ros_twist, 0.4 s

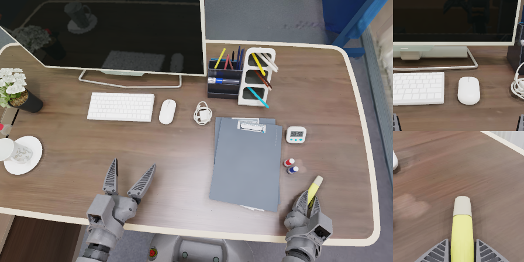R 493 -373 19, 68 -40 -61, -51 -86 0, 23. L 520 219 158, 91 -1 -41, -1 -100 0, 119. Base. Camera 444 -41 787, 31 11 -94, 12 -99 -8

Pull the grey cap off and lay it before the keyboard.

right_twist: {linear: {x: -0.001, y: 0.003, z: 0.006}, angular: {x: 0.00, y: 0.00, z: 0.00}}
right_gripper: {position: 0.008}
left_twist: {linear: {x: 0.000, y: 0.000, z: 0.000}, angular: {x: 0.00, y: 0.00, z: 0.00}}
left_gripper: {position: 0.119}
cmd_vel: {linear: {x: 0.000, y: 0.000}, angular: {z: 0.000}}
